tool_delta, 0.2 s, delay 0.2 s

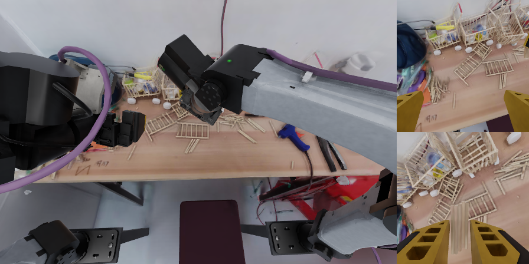R 11 372 284, -9 84 53, 84 35 -42, 20. L -170 308 208, 15 68 72, 98 1 -22, 93. Camera 540, 3 88 47, 100 -3 0

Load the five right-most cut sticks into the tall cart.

R566478494504500463496 L500500500500500500501
